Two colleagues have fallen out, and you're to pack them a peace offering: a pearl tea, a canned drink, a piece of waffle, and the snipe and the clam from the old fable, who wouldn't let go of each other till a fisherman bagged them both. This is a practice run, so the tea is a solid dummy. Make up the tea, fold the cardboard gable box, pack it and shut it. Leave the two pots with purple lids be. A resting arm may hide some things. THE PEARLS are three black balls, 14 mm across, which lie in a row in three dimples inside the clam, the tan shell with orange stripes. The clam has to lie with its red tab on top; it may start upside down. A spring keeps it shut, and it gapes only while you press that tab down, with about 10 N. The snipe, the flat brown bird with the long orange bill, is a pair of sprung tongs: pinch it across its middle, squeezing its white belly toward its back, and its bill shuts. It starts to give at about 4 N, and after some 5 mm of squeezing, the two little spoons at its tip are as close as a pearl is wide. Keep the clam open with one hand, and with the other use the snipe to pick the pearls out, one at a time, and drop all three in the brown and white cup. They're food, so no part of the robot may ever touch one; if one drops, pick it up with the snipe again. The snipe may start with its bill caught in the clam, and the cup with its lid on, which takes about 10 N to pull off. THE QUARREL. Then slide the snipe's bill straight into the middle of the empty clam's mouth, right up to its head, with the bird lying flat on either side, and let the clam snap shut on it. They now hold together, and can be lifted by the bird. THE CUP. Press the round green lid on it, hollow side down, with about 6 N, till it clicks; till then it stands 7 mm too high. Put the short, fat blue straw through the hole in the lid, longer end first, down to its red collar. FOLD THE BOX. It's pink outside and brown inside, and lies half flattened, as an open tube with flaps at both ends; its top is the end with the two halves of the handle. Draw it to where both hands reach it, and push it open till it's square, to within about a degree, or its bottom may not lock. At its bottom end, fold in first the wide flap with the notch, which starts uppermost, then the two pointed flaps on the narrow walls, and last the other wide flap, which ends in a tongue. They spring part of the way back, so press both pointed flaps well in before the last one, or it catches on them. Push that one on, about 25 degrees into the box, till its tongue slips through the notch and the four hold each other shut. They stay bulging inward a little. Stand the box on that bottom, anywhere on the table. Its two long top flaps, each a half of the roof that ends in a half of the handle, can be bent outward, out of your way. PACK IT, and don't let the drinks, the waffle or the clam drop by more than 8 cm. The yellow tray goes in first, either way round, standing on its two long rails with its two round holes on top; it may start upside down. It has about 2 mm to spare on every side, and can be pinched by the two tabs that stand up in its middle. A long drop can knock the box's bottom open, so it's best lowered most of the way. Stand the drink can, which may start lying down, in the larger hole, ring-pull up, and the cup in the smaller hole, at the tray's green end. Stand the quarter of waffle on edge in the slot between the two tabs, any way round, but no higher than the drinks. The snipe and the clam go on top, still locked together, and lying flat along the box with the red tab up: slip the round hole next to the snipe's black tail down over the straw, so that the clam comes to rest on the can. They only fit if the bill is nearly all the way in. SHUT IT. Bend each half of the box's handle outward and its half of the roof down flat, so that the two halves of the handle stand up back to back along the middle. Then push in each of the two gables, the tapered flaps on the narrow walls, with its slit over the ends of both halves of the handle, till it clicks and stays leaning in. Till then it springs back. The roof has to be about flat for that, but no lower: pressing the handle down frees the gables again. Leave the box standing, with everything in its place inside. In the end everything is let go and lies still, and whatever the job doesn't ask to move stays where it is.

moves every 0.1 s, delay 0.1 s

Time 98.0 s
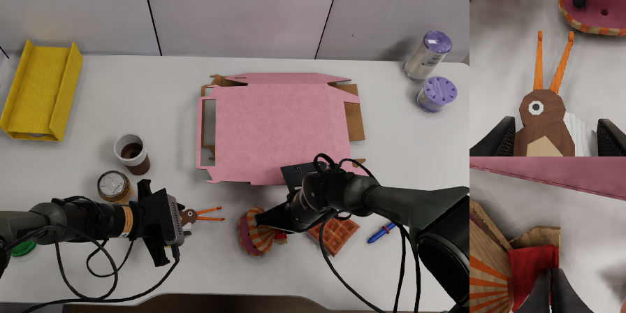C566 R530710300481598495597519516000 L479702302562576519528501404048

R502508501 L520508497500504499500
R502508501 L517505499
R502508501 L514504499
R502508501 L511504499
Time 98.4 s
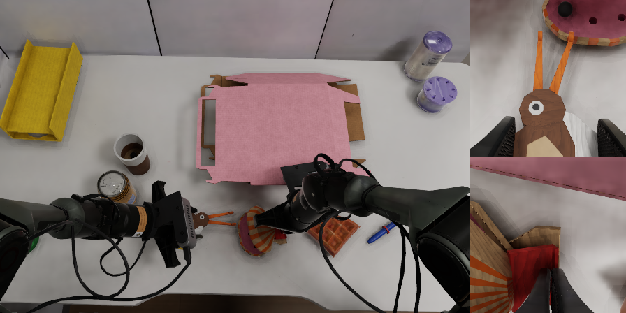C566 R530710300481598495597519516000 L485705301563576516524501403048

R502508501 L510504499
R502508501 L509504499
R502508501 L509504500
R502508501 L507504500
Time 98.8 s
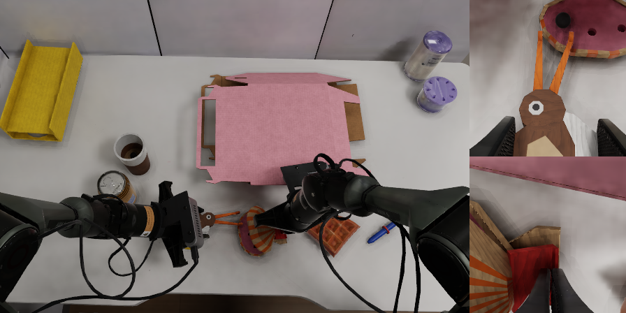C566 R530710300481598495597519516000 L488706302564575516524500403048

R502508501 L504503499
R502508501 L502503498
R502508501 L501503498
R502508501 L501502498
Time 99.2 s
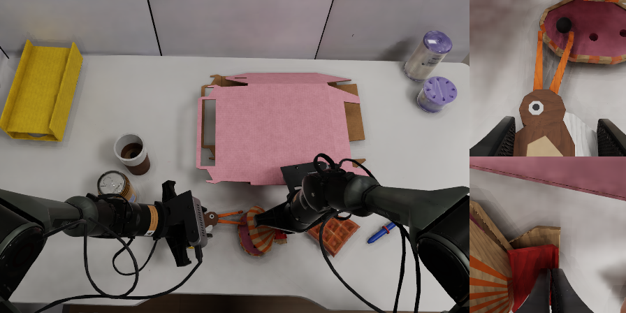C566 R530710300481598495597519516000 L489706302564575516524500403048

R502508501 L501502498
R502508501 L501502498
R502508501 L501502497
R502508501 L501502497
R502508501 L500502497
R502508501 L500502498
R502508501 L500502497
R502508501 L500502497
R502508501 L500502497
R502508501 L500502497
R502508501 L500502498
R502508501 L501503495
R502508501 L503503492
R502508501 L502503493
R502508501 L501504493
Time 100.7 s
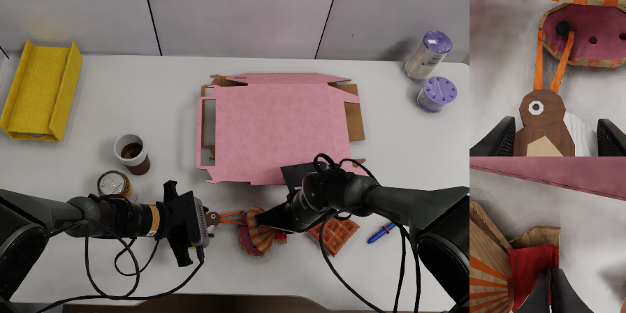C566 R530710300481598495597519516000 L490706302564575517524501403048

R502508501 L501505494
R502508501 L504505494
R502508501 L505506495
R502508501 L507505497
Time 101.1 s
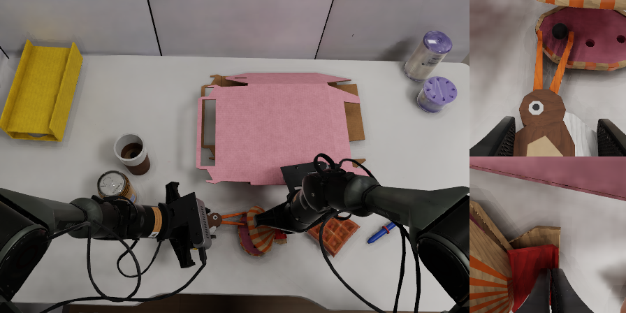C566 R530710300481598495597519516000 L491706301564575517524501403048

R502508501 L508504499
R502508501 L508503500
R502508501 L505503499
R502508501 L503503498
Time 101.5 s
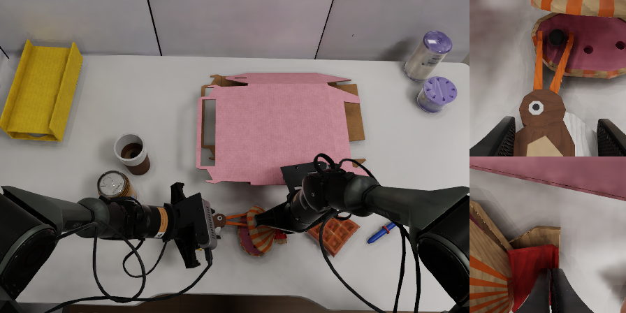C566 R530710300481598495597519516000 L493707302564575516524501403048

R502508501 L501502497
R502508501 L501502498
R502508501 L501502498
R502508501 L501502498
R502508501 L500502497
R502508501 L500502497
R502508501 L500502497
R502508501 L500502497
R502508501 L500502497
R502508501 L500502497
R502508501 L500502497
R502508501 L500502497
R502508501 L500502497
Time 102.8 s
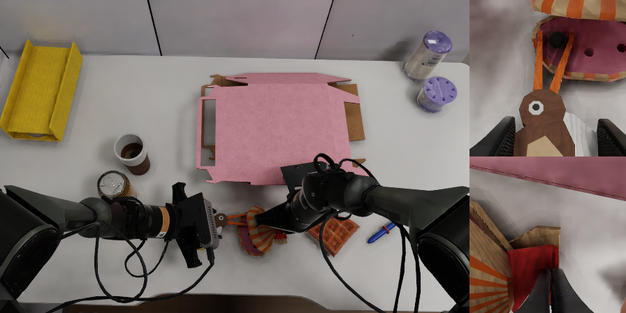C566 R530710300481598495597519516000 L494707302564575517524501403048

R502508501 L500502498
R502508501 L499501498
R502508501 L499501498
R502508501 L499501497
R502508501 L498501495
R502508501 L498501495
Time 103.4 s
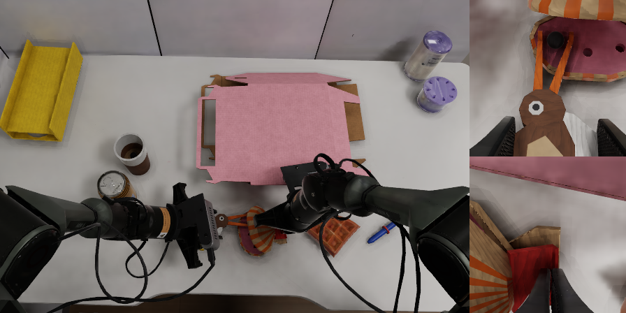C566 R530710300481598495597519516000 L494708302564575517524501403048

R502508501 L498501495
R502508501 L498501496
R502508501 L498501496
R502508501 L498501496499501500492
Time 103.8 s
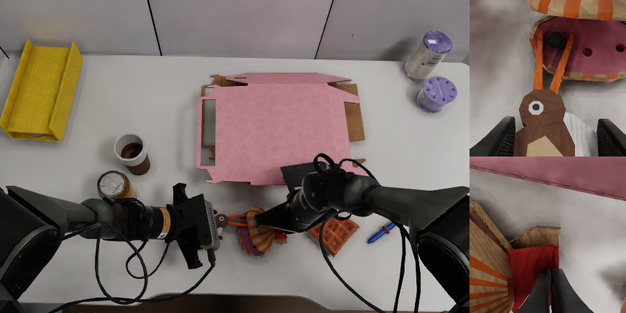C566 R530710300481598495597519516000 L494708301564575517524501403048

R502508501 L498501496499501500492
R502508501 L498501496499501500494
R502508501 L498501496499501500495
R502508501 L498501496499501500495
